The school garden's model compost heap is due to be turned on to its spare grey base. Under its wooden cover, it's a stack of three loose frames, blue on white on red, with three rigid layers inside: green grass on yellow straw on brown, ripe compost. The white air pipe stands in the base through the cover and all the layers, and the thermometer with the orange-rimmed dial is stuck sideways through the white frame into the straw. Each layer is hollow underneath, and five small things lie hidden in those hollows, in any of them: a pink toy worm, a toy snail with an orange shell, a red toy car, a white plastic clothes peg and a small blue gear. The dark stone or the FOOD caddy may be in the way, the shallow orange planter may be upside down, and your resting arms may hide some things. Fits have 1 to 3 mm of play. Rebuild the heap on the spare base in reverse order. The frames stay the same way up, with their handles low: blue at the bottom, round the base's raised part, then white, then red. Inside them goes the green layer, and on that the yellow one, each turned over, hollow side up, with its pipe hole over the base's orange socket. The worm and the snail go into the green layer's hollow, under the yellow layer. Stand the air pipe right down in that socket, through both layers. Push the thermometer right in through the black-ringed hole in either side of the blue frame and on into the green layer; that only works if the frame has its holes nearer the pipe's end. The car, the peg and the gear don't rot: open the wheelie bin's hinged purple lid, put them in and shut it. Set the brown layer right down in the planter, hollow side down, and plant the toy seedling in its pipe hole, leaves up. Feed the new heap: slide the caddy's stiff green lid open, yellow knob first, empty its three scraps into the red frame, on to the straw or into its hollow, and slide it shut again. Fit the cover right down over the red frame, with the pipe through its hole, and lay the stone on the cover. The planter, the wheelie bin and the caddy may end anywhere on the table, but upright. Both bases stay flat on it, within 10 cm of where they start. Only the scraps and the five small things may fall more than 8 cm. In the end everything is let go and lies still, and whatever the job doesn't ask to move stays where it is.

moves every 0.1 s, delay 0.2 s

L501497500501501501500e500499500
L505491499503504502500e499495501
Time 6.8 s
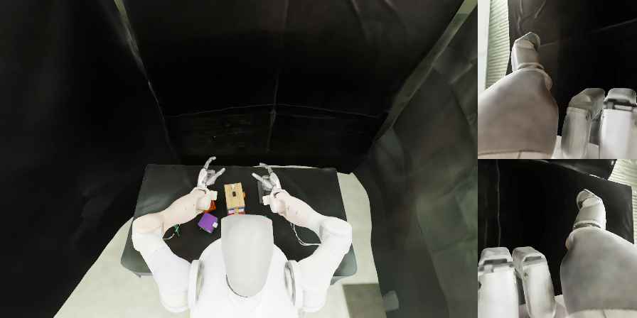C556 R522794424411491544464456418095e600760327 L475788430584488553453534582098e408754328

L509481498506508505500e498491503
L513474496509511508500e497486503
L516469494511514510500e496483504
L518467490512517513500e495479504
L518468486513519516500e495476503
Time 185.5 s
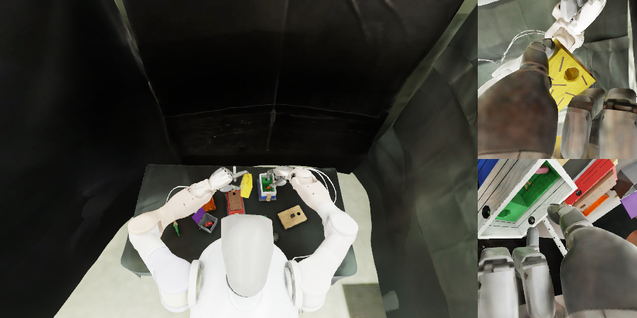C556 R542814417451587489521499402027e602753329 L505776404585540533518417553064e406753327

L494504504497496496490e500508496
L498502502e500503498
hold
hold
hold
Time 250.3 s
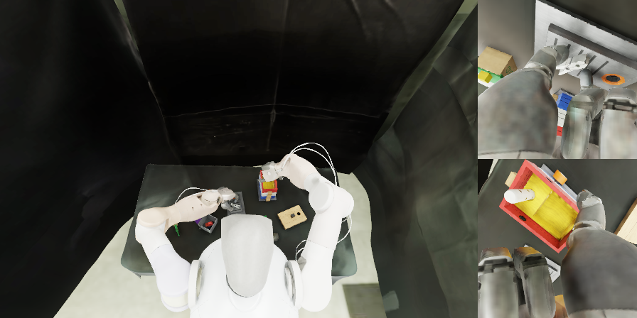C556 R545799420514586550599486497093e579705341 L493836394523597491533501594029e412750333

L500501499500500500493
L501501499500500500493
L502501499500500500491
L502501500500500500494
L501501500500500500484
L501500500500500500486
L501500500500500500494
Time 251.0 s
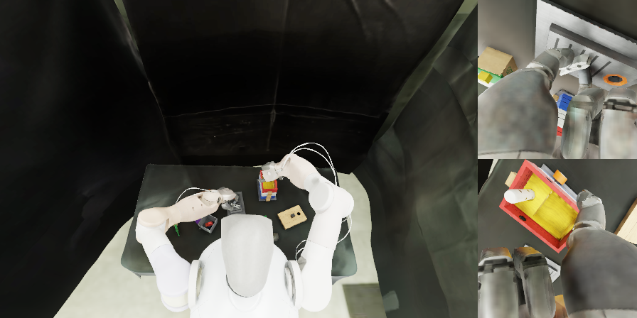C556 R545799420514586550599486497093e579705341 L493836394523597491533501594009e412750333

L500500500500500500494
L500500500500500500494
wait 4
L500499500
L500497500
L500495500
L500493501
L500489501
L500487501
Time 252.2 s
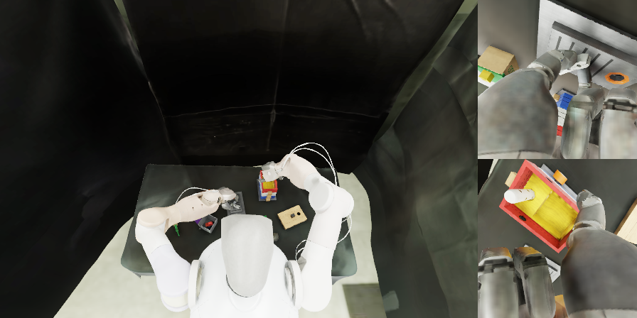C556 R545799420514586550599486497093e579705341 L494835394523597491534501594009e411749333

L499483501
L499478501
L499486502
L500496501
hold
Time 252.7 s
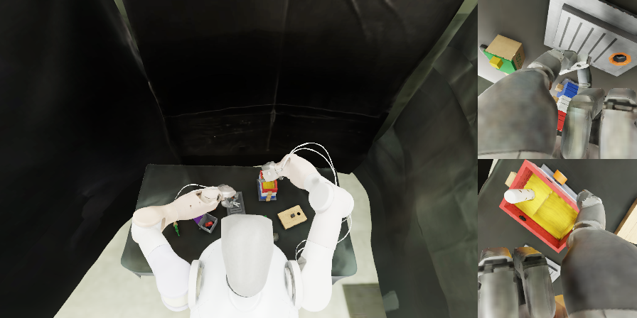C556 R545799420514586550599486497093e579705341 L494827394523597491533501594009e409745332

hold
L499498498e498499499
L495492492499501504494e493496495
L489485484499503508494e487493491
L483477479500504510494e482490486
L477472476501505514494e479488482
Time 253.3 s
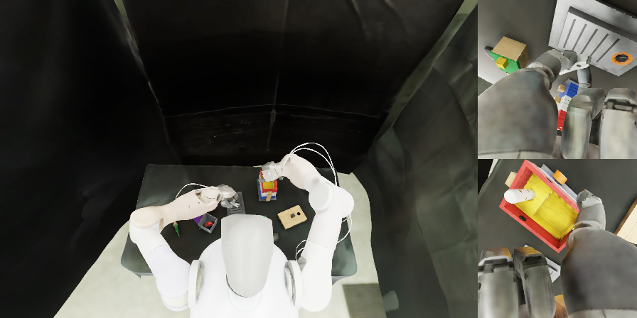C556 R545799420514586550599486497093e579705341 L491824390517598489536504593009e405743330

L472466476503505516494e478487479
L469463477506505518494e478487477
L467462478508504519494e480487476
L467463480509503518494e482488476
L470467484509502516494e485490478
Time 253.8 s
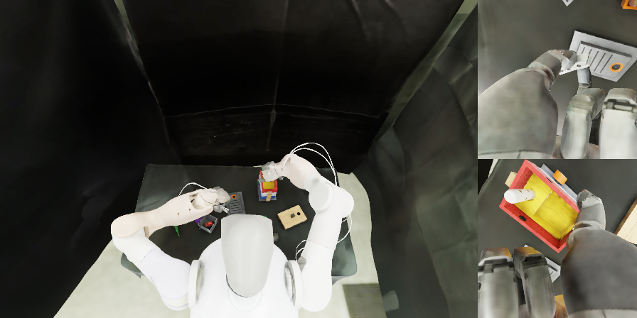C556 R545799420514586550599486497093e579705341 L476806377485599498542509590009e395737320

L477474489508501512494e490492483
L486484494505501507494e494495490
L494494498502500503494e498498496
hold
hold
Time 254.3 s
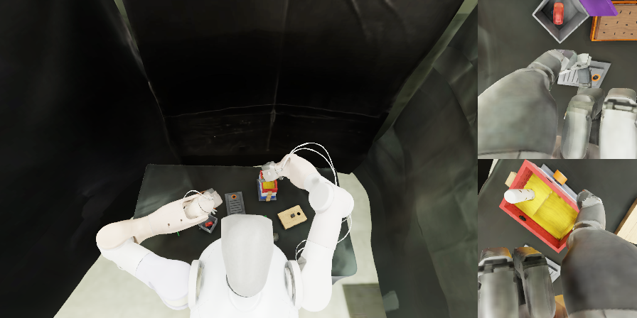C556 R545799420514586550599486497093e579705341 L465795372467594510543506590009e389734313

hold
hold
L499504501e500502500
L496515501502500502494e500509499
L493529499504500505494e501517497
L490538496505500506494e501523495
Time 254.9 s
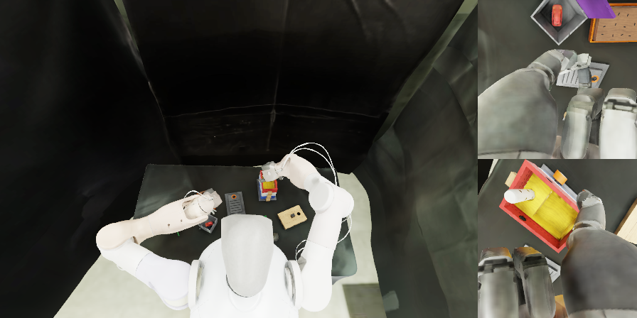C556 R545799420514586550599486497093e579705341 L464798372466593511543505590009e389736312

L490542493505501506494e501525491
L491542489505501506494e501525489
L494538486505501505494e501523488
L496529487504502504494e501518489
L498517491502501502494e500510493
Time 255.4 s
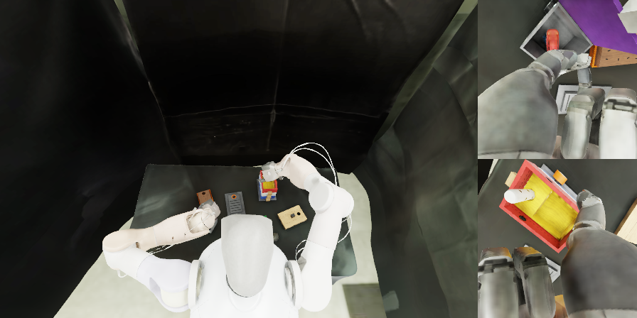C556 R545799420514586550599486497093e579705341 L459818369456587522544500590009e390746309

L499506496e500504497
hold
hold
hold
hold
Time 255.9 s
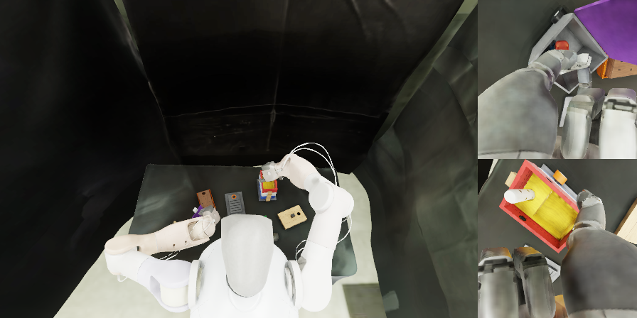C556 R545799420514586550599486497093e579705341 L458822367455586524544499590009e390750306

L500502500
L501504500
L501503500
L501503500
L500504500
L500503500
Le500496504
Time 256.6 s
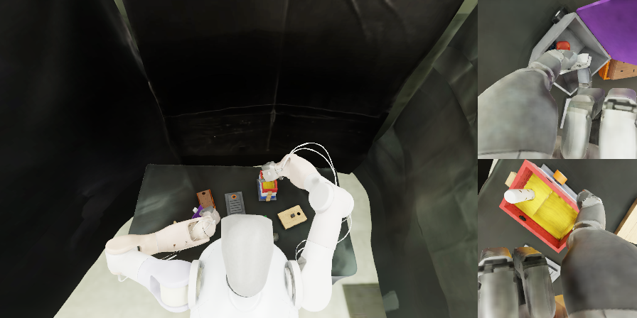C556 R545799420514586550599486497093e579705341 L458824367455586523544499590009e390751306

Le500495504
hold
hold
hold
L500499500500500500514
